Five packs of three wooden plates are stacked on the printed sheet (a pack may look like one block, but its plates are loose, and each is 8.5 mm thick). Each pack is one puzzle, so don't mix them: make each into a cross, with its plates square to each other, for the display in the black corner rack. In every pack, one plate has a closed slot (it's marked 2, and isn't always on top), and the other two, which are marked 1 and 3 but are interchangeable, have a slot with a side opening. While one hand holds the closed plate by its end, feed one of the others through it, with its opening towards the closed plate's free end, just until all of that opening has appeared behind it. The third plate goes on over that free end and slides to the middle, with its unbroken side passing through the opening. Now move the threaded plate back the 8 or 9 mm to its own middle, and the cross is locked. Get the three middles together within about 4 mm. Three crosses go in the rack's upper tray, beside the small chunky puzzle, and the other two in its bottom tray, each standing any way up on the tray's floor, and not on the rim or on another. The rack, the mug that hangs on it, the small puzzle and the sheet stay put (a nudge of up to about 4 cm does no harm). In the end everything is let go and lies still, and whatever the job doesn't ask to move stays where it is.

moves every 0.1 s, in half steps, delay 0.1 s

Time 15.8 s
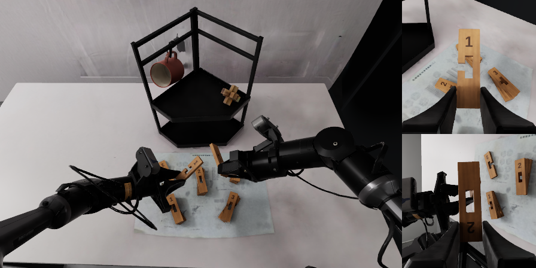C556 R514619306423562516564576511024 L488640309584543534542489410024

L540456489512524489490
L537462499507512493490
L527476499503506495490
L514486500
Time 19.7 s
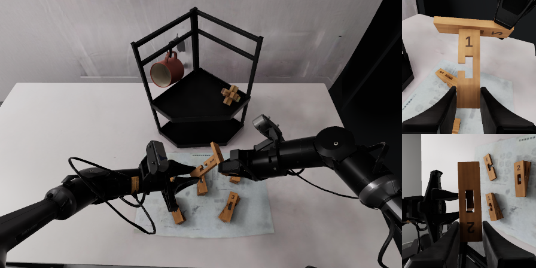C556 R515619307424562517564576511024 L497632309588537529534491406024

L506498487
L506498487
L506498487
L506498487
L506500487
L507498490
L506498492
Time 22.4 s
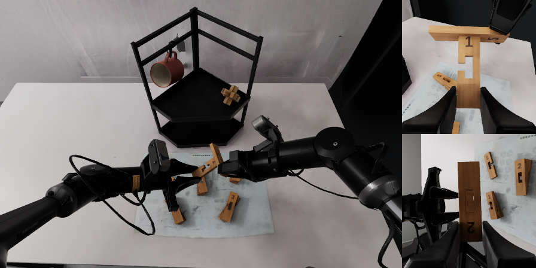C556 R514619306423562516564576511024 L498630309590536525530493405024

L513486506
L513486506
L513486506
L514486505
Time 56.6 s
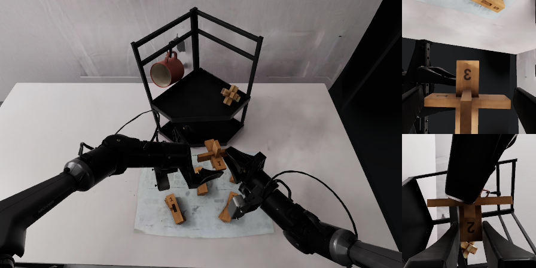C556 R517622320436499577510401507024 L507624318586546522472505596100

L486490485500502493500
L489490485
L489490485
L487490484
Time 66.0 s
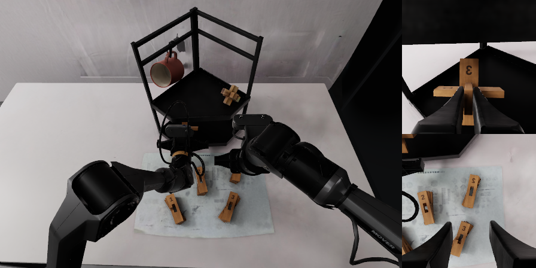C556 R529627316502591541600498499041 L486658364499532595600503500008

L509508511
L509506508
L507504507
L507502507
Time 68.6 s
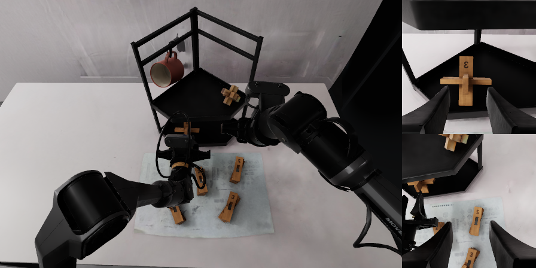C556 R531612328496584555600508495041 L487650348503532595600498497040

R496498502 L502466406464522443500
L513502407445528432500
L524522399432530433500
L528532386422526448500
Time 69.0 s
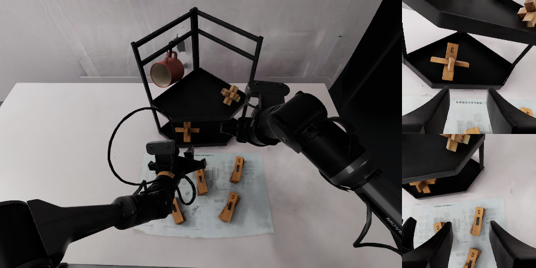C556 R531612329495583555599509495041 L489645333529548583592462489040

L530538377414522462500
L515540374414514487500
L498538377416504502500
L474536387426492529500
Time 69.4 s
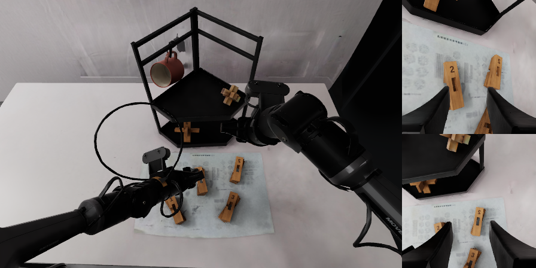C556 R531612329495583555599509495041 L493650313546574549584446504040

L454536395436484550500
L449532406458480571500
L451524412475480585500
L457544443495482574500
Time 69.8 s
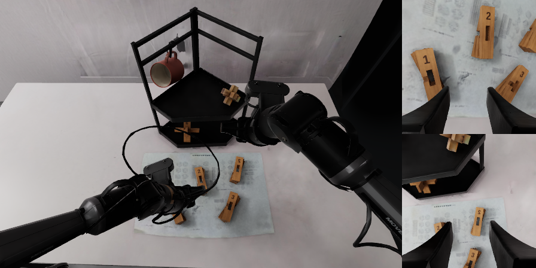C556 R531612329495583555599509495041 L488654297514595527595479523040

L463564469509482560500
L475552487509488536500
L483528496506492519500
L488510496502498508500
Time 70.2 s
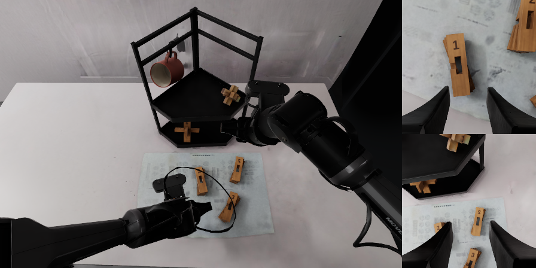C556 R531612329495583555599509495041 L485661293491595531596500528040

L490506498
L491506496
L491506496
L491506496
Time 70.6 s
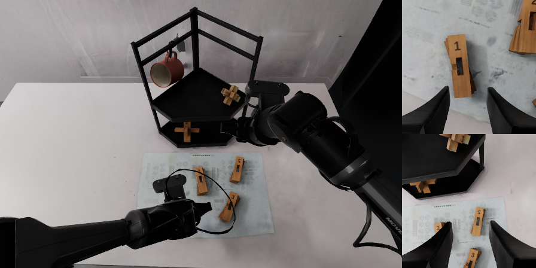C556 R531612329495583555599509495041 L485661294489594532596501529040

L492506497
L495504497
L495504497
L497502498
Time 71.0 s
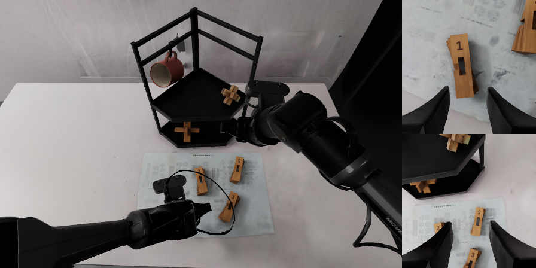C556 R531612329495583555599509495041 L484662293488594531596503529040

hold
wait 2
L498516499500498500500
L498528499500494500500
L500532500
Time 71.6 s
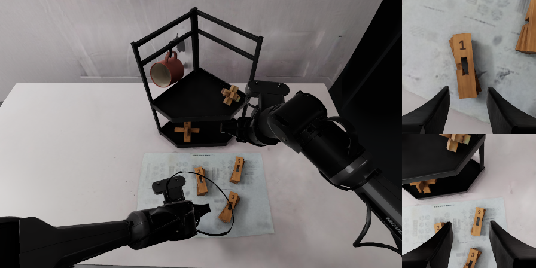C556 R531612329495583555599509495041 L483664293485594531595505530040

L504528501
L507524500501498496500
L506520499
L506518499501496496500
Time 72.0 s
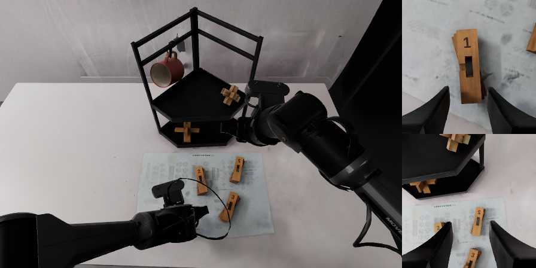C556 R531612329495583555599509495041 L482668292485594531595505532040

L507516500
L507516500
L509516501
L507512500
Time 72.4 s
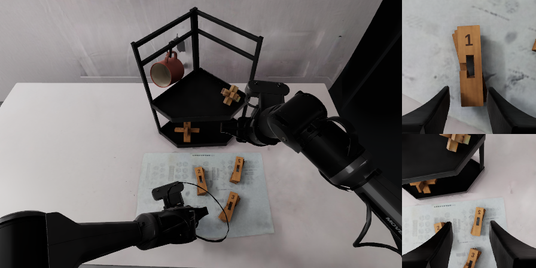C556 R531612329495583555599509495041 L482671292484594530594505534040

L507506500
L507502500
L507500500
L507500500
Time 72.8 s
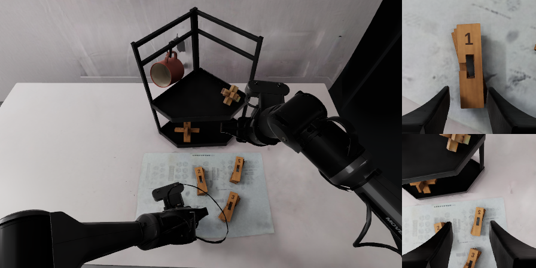C556 R531612329495583555599509495041 L482671292485594531594504534040

L507500500
L506500502
L504500501
hold
hold
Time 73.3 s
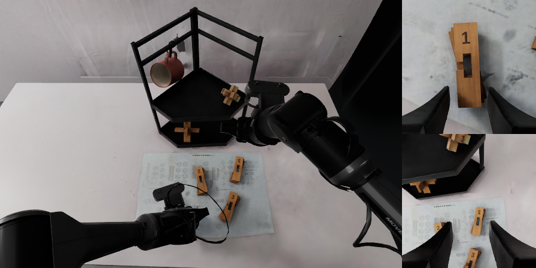C556 R531612329495583555599509495041 L483672292486594531594503534040

hold
L500500500500500500472
L500500500500500500472
L500500500500500500485
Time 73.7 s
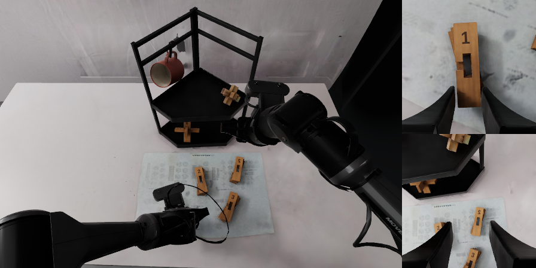C556 R531612329495583555599509495041 L483672292486594531594503533025

L500500500500500500488
L500500500500500500488
L500500500500500500488
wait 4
L498468506501502498490
L496436512505504496490
L475418539520526482490
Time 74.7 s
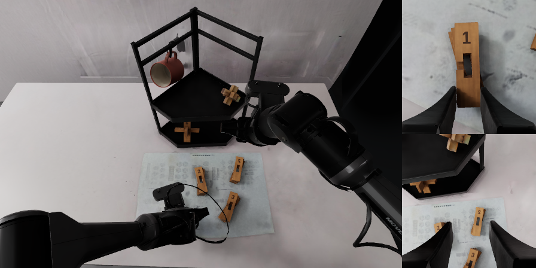C556 R531612329495583555599509495041 L483669293487594532595502532025

L455414564534544468490
R453532487497488498500 L437424576550558464490
R405564473492474494500 L438430579560566463490
R372592453490466493500 L439428574565562472490
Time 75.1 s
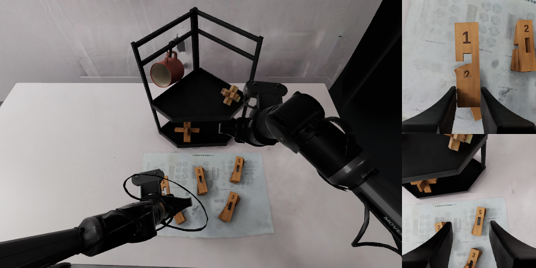C556 R525614328492584554600509501041 L472657304514585551598480506025

R369606440488464489500 L441424571569556482490
R377606429491464489500 L441422561569550492490
R384602422492464487500 L441420554568546501490
R395602410494464488500 L445422544563546505490
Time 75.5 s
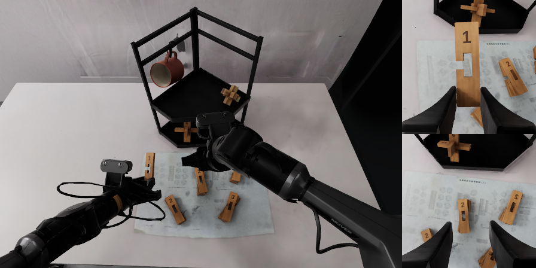C556 R503632317486588545598504522041 L460646315536561571593476473025

R402604403494466488500 L449424542558546508490
R417606399494466488500 L440428537550548508490
R427606398496468488500 L428432537547546506490
R453606421497476491500 L450448523532532503490
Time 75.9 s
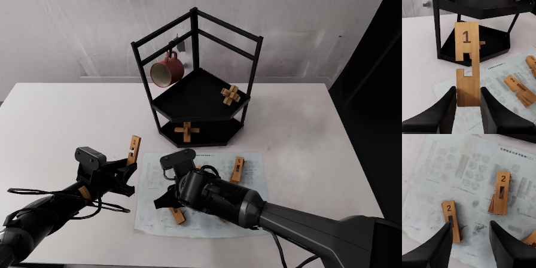C556 R487648300483591538591500541041 L448636323552542575584490447025

R473606445498484492500 L479468510520520502490
R491572472501492496500 L496484502509508501490
R501538488 L498488503504502501490
R505512496 L498488506
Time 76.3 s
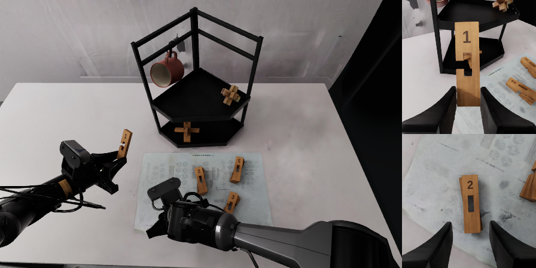C556 R483661293482592536588498547041 L446633323558537572579494440025

R506504499 L497488508
R507504497 L497490505
R507504497 L498492503
R507504497 L499496502
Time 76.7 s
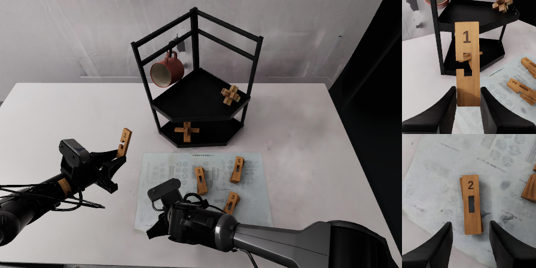C556 R483662293482591537588498547041 L446632324558537573579495439025

R504502498
hold
hold
hold
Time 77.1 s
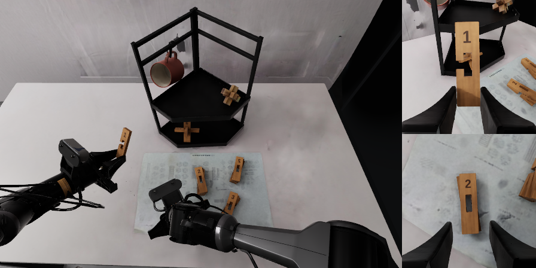C556 R484662293483591537588497547041 L446632324558536573579495439025

R500514500
R498530499
R497534501500498500500
R498536499
R498532499
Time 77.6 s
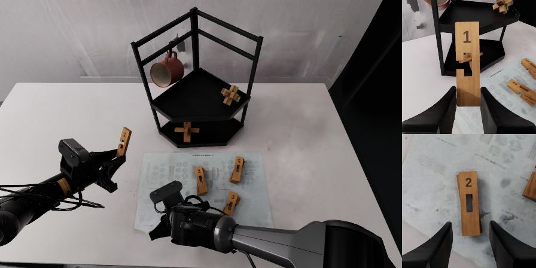C556 R484666293483591537588497548041 L446632324558536573580495440025

R498528499
R498526499498498499500
R501524498
R501524498
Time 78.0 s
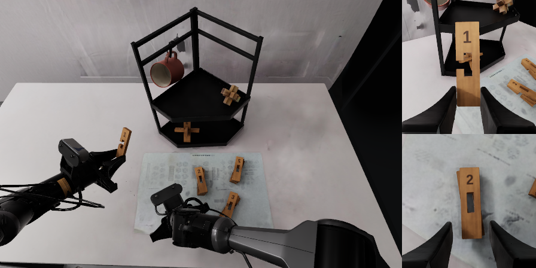C556 R484669293482591537588498548041 L446632324558536573580495440025

R500526500
R500520500
R500514500
R502510501
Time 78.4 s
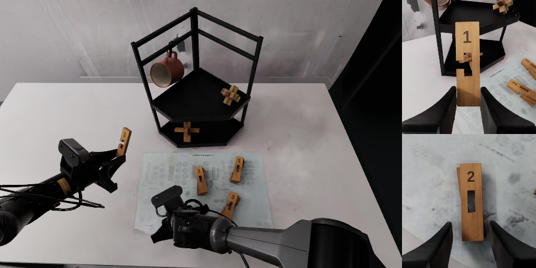C556 R484672293482591537587498549041 L446632324558536573580495440025

R502508501
R502508501
R503508499
R501506498
hold
